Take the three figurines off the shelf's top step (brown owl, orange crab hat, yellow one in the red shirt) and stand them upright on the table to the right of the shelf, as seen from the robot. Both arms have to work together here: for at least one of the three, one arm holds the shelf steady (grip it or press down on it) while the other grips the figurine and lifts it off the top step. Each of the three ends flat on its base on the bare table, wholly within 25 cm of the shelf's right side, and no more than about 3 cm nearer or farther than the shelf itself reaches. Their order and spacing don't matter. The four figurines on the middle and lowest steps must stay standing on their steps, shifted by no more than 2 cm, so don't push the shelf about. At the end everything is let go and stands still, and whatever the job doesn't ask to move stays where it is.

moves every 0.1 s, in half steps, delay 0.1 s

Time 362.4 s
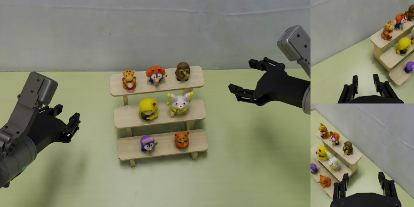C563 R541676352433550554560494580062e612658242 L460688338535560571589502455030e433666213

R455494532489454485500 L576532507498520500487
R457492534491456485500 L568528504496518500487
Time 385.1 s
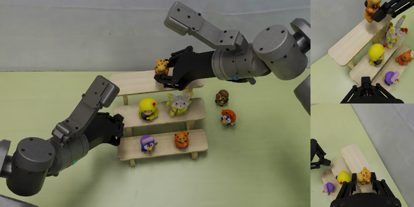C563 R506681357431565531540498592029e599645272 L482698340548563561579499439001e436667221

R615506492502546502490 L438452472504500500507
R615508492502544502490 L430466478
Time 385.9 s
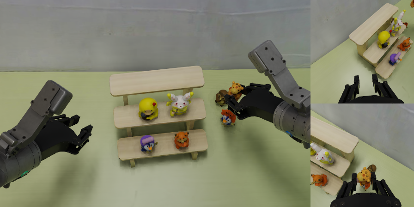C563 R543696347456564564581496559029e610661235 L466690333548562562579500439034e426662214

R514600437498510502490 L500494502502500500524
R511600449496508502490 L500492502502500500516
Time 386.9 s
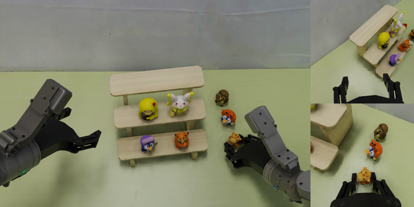C563 R545726337460564565584498554029e607664223 L465689333548562562579500439072e426662214

R496502498500498500527
R496502498500498500527
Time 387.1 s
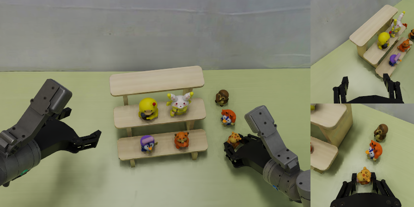C563 R545726337460564565584498554032e607664224 L466689333548562562579500439072e426662214

R498502498500500500523
R498500498500500500506
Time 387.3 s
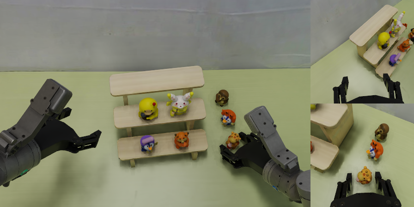C563 R545726337460564565584498554054e607664224 L466689333548562562579500439072e426662214

hold
hold
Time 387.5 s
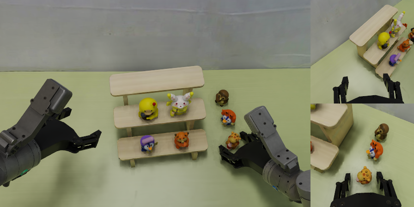C563 R545726337459564565584498554054e607664223 L466689333548562562579500439072e426662214

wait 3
R502486496
R505470494
R509448495
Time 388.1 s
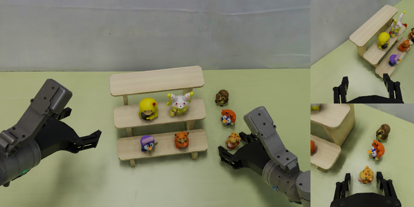C563 R545723336459564565584498555054e608664223 L466689333548562562579500439072e426662214

R511432493
R509420495502500498512
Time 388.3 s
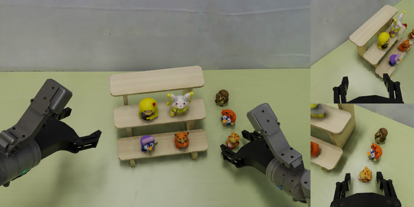C563 R545719335459565564584498555054e609663222 L466689333548562562579500439072e426662214

R506416497502500498512
R504426498502500500514
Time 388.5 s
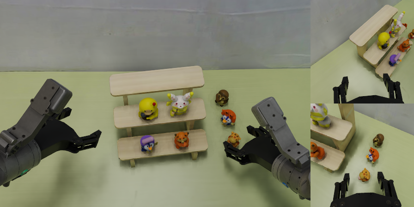C563 R546711334460565565584498555062e611662221 L466689333548562562579500439072e426662214

R504440500502502500508
R504470502502502500505
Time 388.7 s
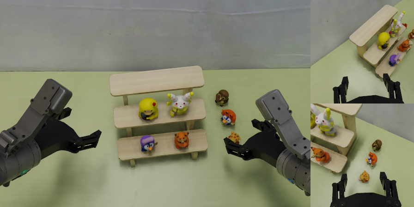C563 R546703334460565565584497554071e612662221 L466689333548562562579500439072e426662214

R502490502
hold
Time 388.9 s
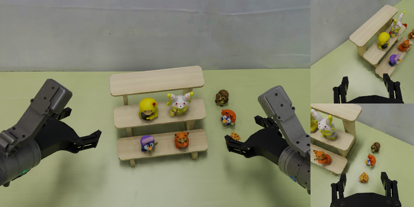C563 R546701334460564566584497554072e612662220 L466689333548562562579500439072e426662214

hold
R504498502
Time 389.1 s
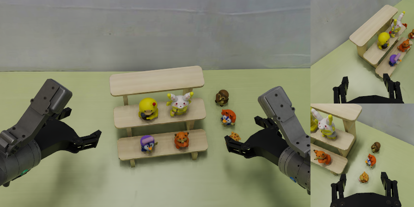C563 R546701334460564566584497554072e612662220 L466689333548562562579500439072e426662214

R504498502
hold
hold
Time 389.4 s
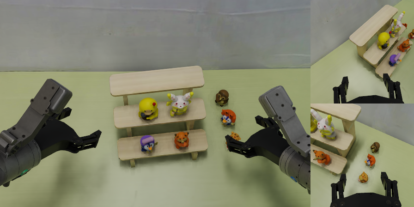C563 R547701334460564566584497554072e612662220 L466689333548562562579500439072e426662214

hold
hold
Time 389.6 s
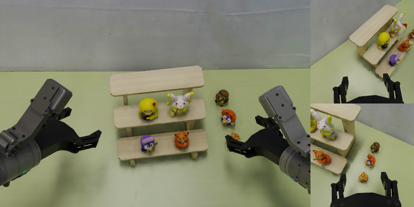C563 R547701334460564566584497554072e612662220 L466689333548562562579500439072e426662214

hold
hold
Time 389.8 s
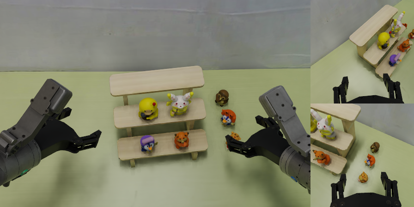C563 R547701334460564566584497554072e612662220 L466689333548562562579500439072e426662214

hold
hold
